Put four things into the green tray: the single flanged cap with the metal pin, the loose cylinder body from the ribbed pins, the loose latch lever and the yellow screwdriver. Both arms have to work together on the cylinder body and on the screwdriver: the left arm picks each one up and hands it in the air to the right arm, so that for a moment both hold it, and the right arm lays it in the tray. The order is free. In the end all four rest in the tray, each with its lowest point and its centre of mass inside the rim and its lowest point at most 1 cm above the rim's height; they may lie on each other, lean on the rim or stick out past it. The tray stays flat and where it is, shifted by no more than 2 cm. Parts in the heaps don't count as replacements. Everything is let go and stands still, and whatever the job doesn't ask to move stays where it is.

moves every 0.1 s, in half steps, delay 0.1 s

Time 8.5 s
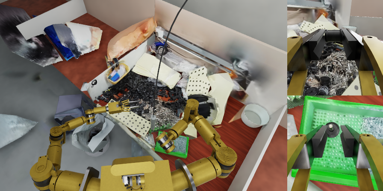C557 R533821357505590544600499490022e570739370 L482782415599502515516498401027e349758348

R506432575496492524506 L527492484506512497490
R522422620500496528510e700204486 L515498489502506498490
R528412647504496530507e744322462 L506500497
R518414648501496540509e775466446
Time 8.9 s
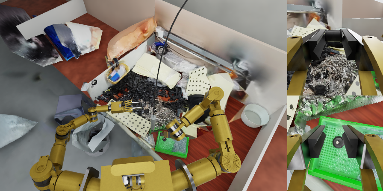C557 R533809369486591539599515500030e594703372 L487781412600500508508501400027e357759350

R504430627490496549506
R490446603486496553506
R475456588483496559500
R461472561483492559500
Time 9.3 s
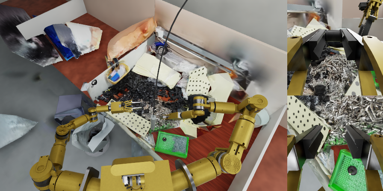C557 R528795391450582529586549509038e640707360 L487781412600500508508501400027e357759350

R456486551481492557500
R451494538479488555500
R445496536479486555500
R441496533479484558500
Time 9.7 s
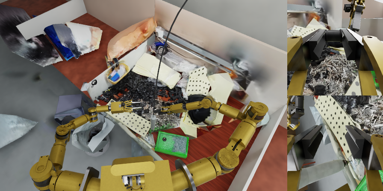C557 R515787401418555513556582512038e649728354 L487781412600500508508501400027e357759350

R439500535477486558500
R439504529480486551500
R439500529482486549500e376642522
R446494520485488539500e378616514
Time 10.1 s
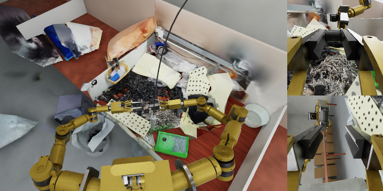C557 R503782409402517497517598506038e637753358 L487781412600500508508501400027e357759350

R459498515488492529500
R476498504495494516500
R490500503
R496498500
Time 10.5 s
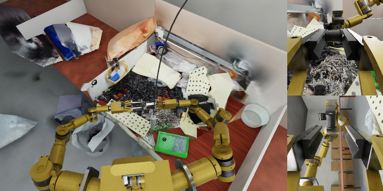C557 R496783410400500490500600499038e618768361 L487781412600500508508501400027e357759350

hold
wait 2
R482496505
R461492511
R455490506
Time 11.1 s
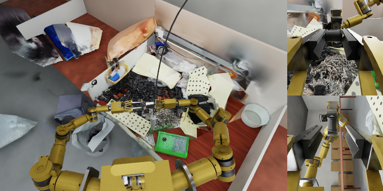C557 R493782412400500491500600500038e615768361 L487781412600500508508501400027e357759350

R458492503e464522497
R462496499e466528493
R466494501
R478500496500500500461
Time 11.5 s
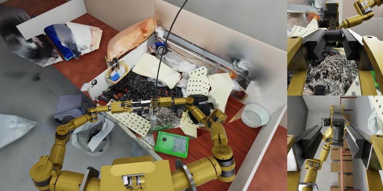C557 R486780413400499491499600501038e609770362 L487781412600500508508501400027e357759350

R492498495500500500461
R498500498500500500474
R500500500500500500480
R500500500500500500480
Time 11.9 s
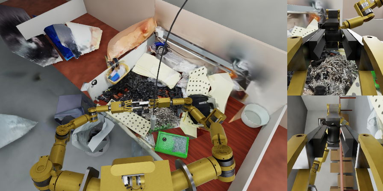C557 R484781413400500491500600500021e608770362 L487781412600500509509501400027e357759350

R500500498500500500480e496508496
L500500502500500500516
L500500500500500500516
L500500500500500500514
hold
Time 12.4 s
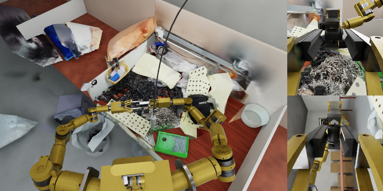C557 R484780413400500491500600500021e608771362 L487781412600500509509501400039e357759350

hold
hold
hold
L496500500
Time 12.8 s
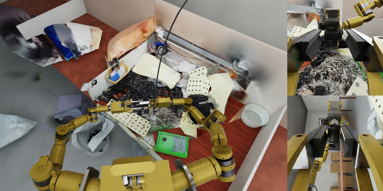C557 R484780413400500492500600500021e608771362 L487781412600500509509501400041e357759350

R502500500 L492500499
R528502500500500498490 L466502503500498502500
R554504500500500496490 L441506507500496502500
R581520487504498476490 L428526544497480510500
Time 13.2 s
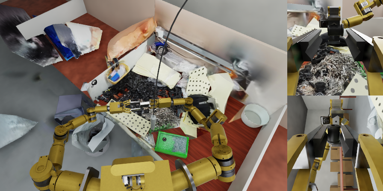C557 R487780412400501491501600501021e612770361 L483782412600501509509501400041e353758349

R599532470507498458490 L428544576494468520500
R609538463510496451490 L421542582496466522500
R612538461512496447490e601418486 L419544582496466522500
R606534460512496449490e582420485 L414542575496466520500
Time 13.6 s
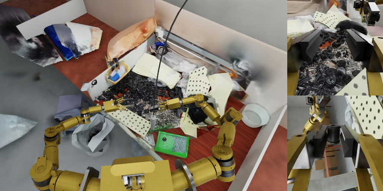C557 R509790403407536488535593505021e633757359 L465792429593517533534500406041e338756345

R602536456512496447490 L410540571496466520500
R591536447513496445490 L404538564494468520500
R577532438514494447490 L403538558496468520500
R556532426514494447490 L397532554497468518500
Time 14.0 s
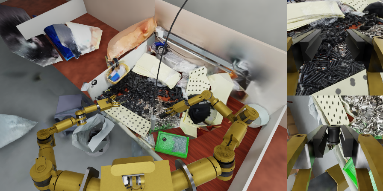C557 R526798393426567489566575511021e644743358 L448799443580530552554504416041e331754341

R539530417514492447490 L396534550495468518500
R515532409512492449490 L392532543497470518500
R496530397510492453490e402482564 L392526539497472518500
R483530394512488455490e366488571 L389528535497470518500
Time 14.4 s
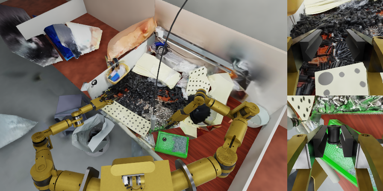C557 R536807374460591493590541517021e636733364 L425807453560542568571511430041e325754337

R473532391510488457490 L387522533497470518500
R471534393509486459490 L402534540495474516500
R472538395509488459490 L417540555497476516500
R482552430504490476490 L449536554499482512500e535522517
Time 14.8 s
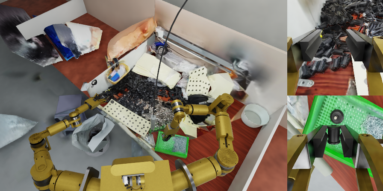C557 R533816350497600499597503522021e603733375 L400815463536552578583520448041e324755336

R484562471500490494490 L482530543500490506500e539524517
R501552490 L500518520
R502534494 L504506504
R502518498500500500514
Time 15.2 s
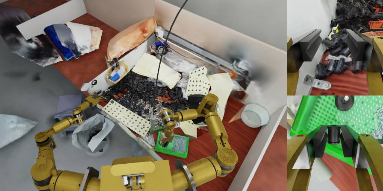C557 R531826347500600500597500526021e591737376 L397818469531552580585522452041e328757338

R502506498500502500514
R500498500500500500512
R500494502
R504468504
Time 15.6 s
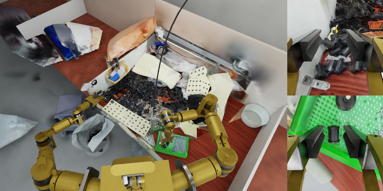C557 R531827347500600500597500526032e591737376 L397818469531552580585522452041e329757338

R508442505
R510444551502496502505
R514456597504492504505
R520464626505496506506
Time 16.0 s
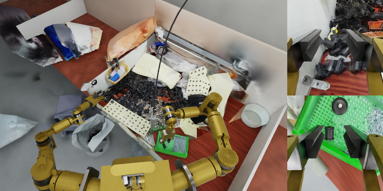C557 R533818352499600500595501531034e595732376 L397818469531552579585522452041e329757338

R523470634505496506500
R519476638503496506505
R513482638503494506500
R511490633505492506500
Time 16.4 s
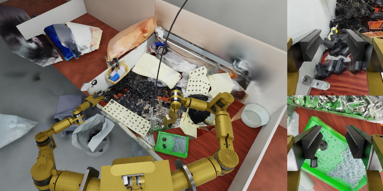C557 R537812384494600503592504539040e607728376 L397818469531552579585522452041e329757338

R509496629505492506500
R512504625503490508500e502520500
R512510623503488508500e494524502
R512518619503490508500
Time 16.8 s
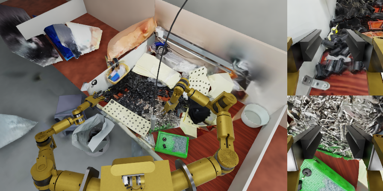C557 R537811409488599506588508548040e608729375 L397818469531552579585522452041e329757338

R516520622505490508500
R513520615505490508500
R515520610503490508500
R507514581502492506500
